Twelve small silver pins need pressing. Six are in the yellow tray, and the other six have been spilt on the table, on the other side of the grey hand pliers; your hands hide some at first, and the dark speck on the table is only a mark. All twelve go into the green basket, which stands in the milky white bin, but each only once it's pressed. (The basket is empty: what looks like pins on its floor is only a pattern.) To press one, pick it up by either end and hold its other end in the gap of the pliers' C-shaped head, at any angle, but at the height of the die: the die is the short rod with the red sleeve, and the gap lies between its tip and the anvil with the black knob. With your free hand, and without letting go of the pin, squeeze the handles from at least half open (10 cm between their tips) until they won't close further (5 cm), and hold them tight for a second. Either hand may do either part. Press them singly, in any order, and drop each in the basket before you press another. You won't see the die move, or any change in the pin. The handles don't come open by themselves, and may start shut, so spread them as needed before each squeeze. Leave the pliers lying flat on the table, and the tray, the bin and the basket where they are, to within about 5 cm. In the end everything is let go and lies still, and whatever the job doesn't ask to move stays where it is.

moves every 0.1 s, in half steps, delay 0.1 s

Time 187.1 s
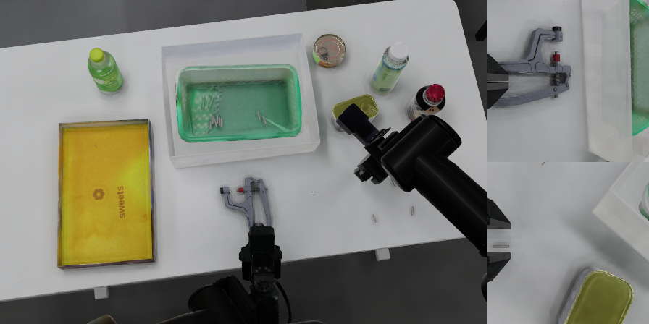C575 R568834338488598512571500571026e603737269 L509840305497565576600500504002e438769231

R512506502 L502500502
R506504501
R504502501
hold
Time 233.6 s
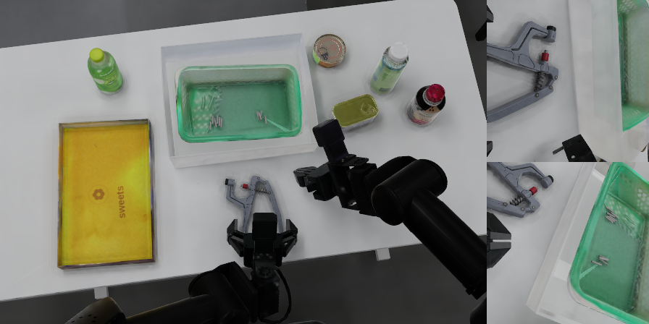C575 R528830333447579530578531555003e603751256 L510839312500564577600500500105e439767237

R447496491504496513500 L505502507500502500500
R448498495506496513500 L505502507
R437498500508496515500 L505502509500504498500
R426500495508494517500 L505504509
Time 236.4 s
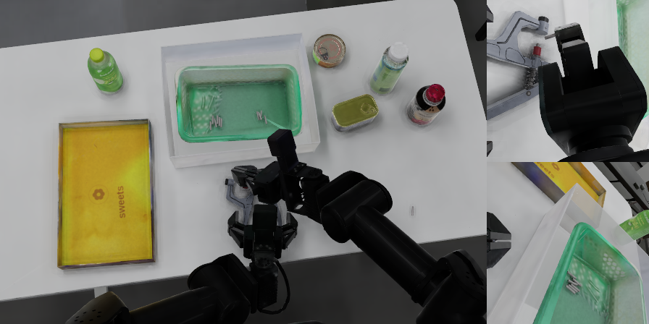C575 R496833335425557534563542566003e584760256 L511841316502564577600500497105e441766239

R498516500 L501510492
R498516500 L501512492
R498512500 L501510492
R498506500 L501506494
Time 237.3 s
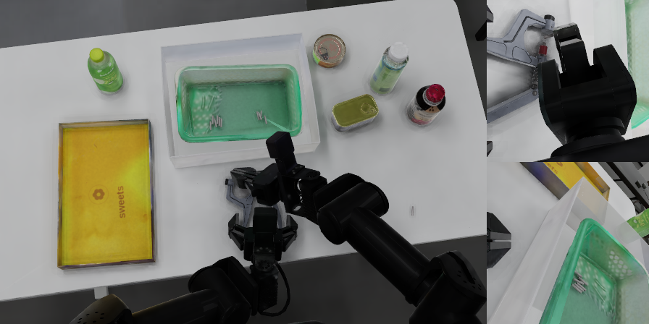C575 R495837335426557534563542565003e581761257 L511843315502564577600500497105e442767239

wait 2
L500498498500500500494
L501496496500500500494
L499494494500500500488
L497496494500500500488
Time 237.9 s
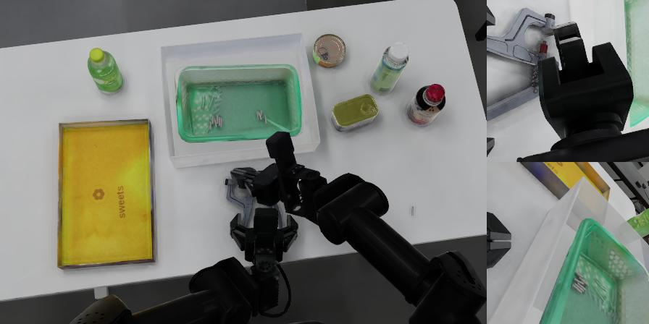C575 R495837335426557534563542565003e581761257 L512842315503564577600500497100e442767238

L497498496500500502488
L497498496500498502488
L497498496500498500488
L499496496500500500488
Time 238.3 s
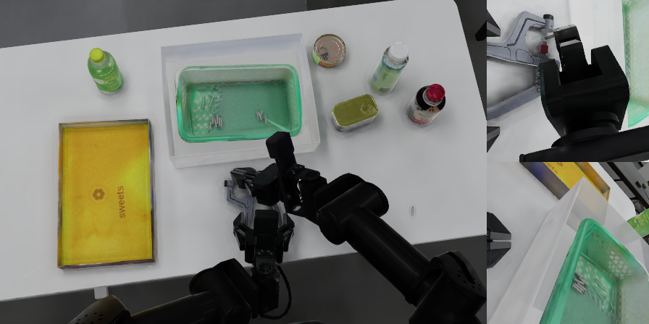C575 R495837335426557534563542565003e581761257 L512842314502564577600500498085e441767238

L497496496500500500488
L496498498500500500488
L496498498498500502488
L497498496498498502488
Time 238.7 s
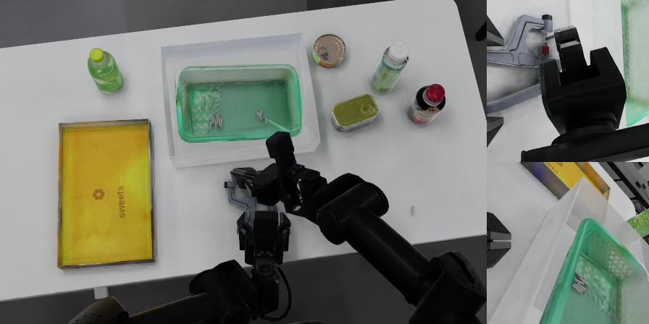C575 R495837335426557534563542565003e581761257 L511841313502564577600500498070e440767238

L496496498500498500488
L498496500500500500488
L496498499500500500488
L496500499500500500488
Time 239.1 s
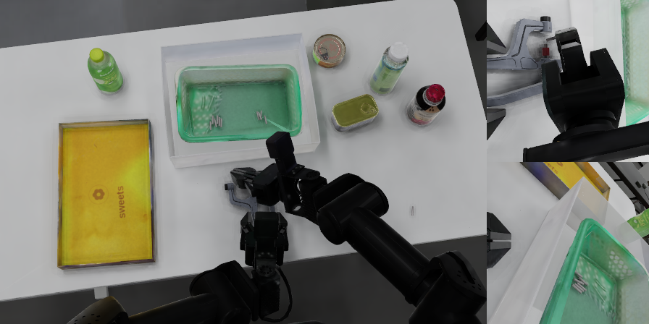C575 R495837335426557534563542565003e581761257 L511840312501564577600500498056e440767238

L496500501500498500488
L498500502500498500494
L498500502500500500494
L498500502500500500494
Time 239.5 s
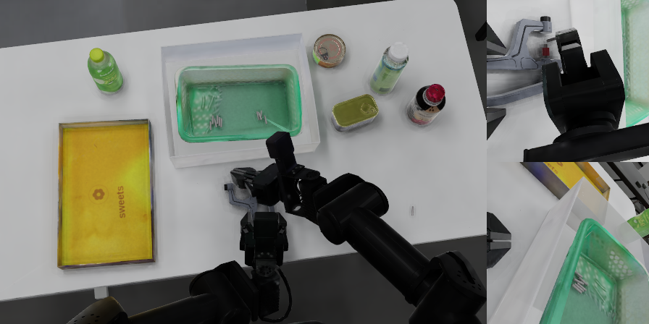C575 R495837335426557534563542565003e581761257 L511840312501564576600500499056e440767238

L498500502500500500504
R498502498 L498500502500500500490
R497502494
R497502494
R499502496
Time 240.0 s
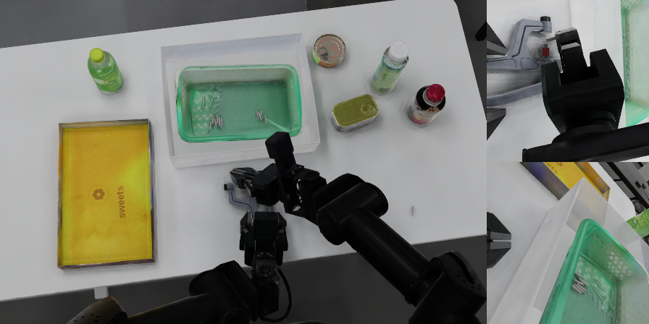C575 R495837335426557534563542566003e581761257 L511840312501564576600499499056e440767238

hold
hold
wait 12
R508472499 L500500500500500500514
R514442498500502498500 L500500500500500500508
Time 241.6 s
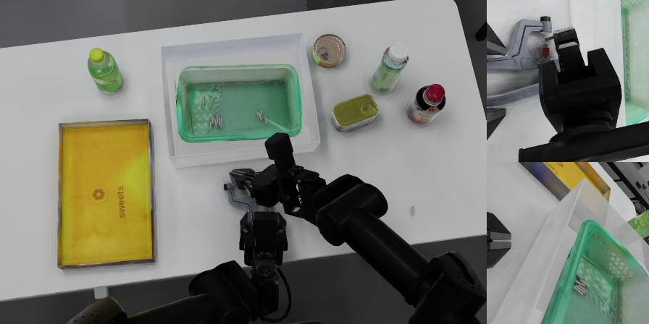C575 R495836334426558534563542565003e582761256 L511840312501564576600499499057e440767238

R512452504
R511450505504504497500 L502484486
R520442503503510490500 L502470472
R521426507505510493500 L502468466
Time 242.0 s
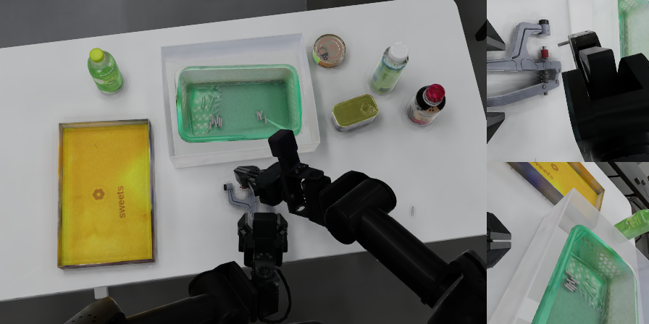C575 R498827334429560537566539564003e589759255 L511838311501564577600500499063e438767237

R521434523505508493500 L501484478
R525444538503510490500 L502496488
R526444548505510491500 L501502494
R525458560507510493500 L501502496
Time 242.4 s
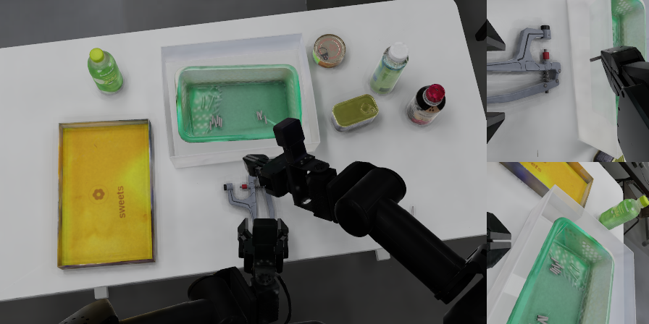C575 R503816338437564543574533559003e594756256 L511835308501564577600499499063e436766237

R523476570505512491500 L501502496
R523486572503512490500 L501502496
R519490573505510491500
R521500575505512491500
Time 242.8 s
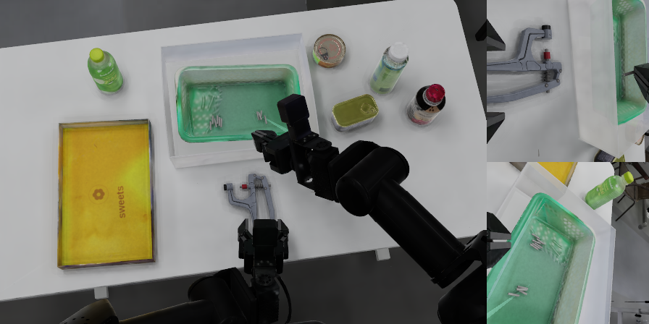C575 R508812351444567550580526554003e591754261 L511835308501564577600499499063e436767236

R517504571503510490500e456492529
R510522562503510490500
R503534555503512492500
R500542544503510490500
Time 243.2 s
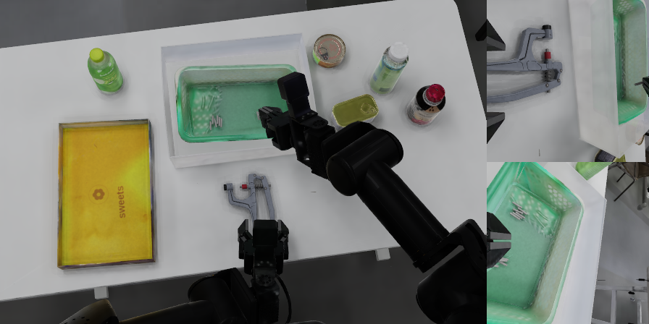C575 R511815365454569556586518549003e583752267 L511835308501564576600499499063e436767236

R498526528501506494500
R496522518501504496500
R496526516502504496500
R493530509501504496500
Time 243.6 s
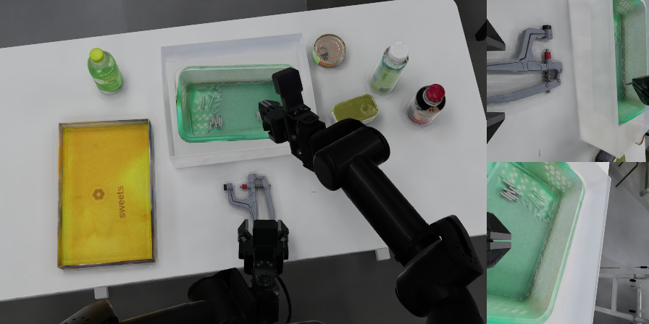C575 R511822370460570559588514545003e574751270 L511835308501564576600499499063e436767236

R495524507
R497516508500502498500
R499512508502504498500
R495512507
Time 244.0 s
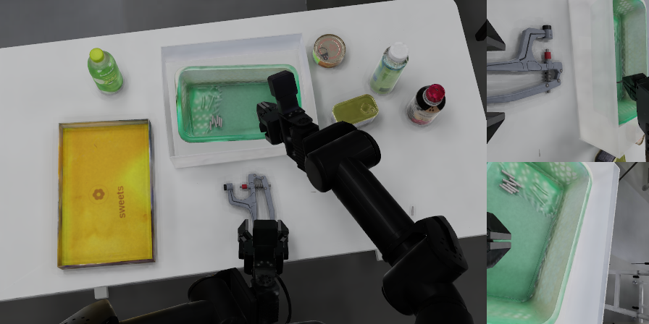C575 R511827371462571560590512543003e569751270 L511835308501564576600499499063e436767236

R495512505500502498500
R497512506
R497508508500502498500
R499504504
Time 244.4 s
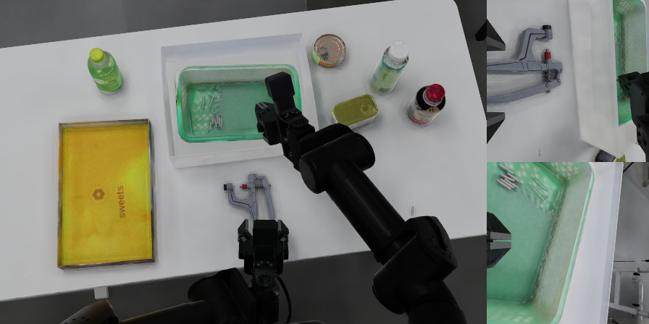C575 R510830372464571561590511541003e566751271 L511835308501564576600499499063e436767236

hold
R499496504
R500496502
R500496502
hold
